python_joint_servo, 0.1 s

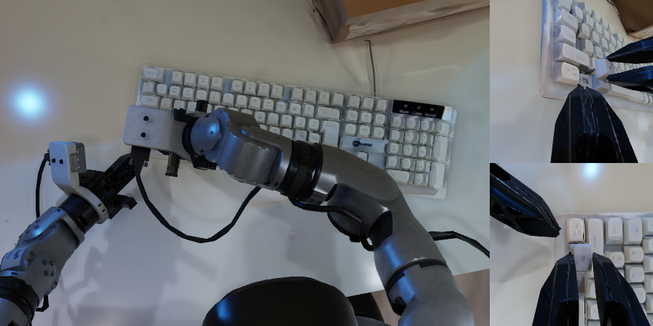R joints -68 -3 45 15 22 69 21, 307 103 46, 25 50 -83, 94 -32 9, 13. L joints -40 77 -76 3 -111 -3 -28, 292 142 28, 59 -70 -39, -30 -64 71, 0. Camera 107 27 953, 16 -3 -99, -18 -98 0
right.servo_j([-1.188, -0.061, 0.785, 0.259, 0.383, 1.210, 0.371])
right.gripper.move(0.013)
left.servo_j([-0.698, 1.340, -1.318, 0.056, -1.932, -0.050, -0.486])
left.gripper.move(0.000)

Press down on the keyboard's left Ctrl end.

right.servo_j([-1.188, -0.061, 0.785, 0.259, 0.382, 1.210, 0.370])
right.gripper.move(0.000)
left.servo_j([-0.625, 1.325, -1.186, 0.084, -1.915, 0.028, -0.482])
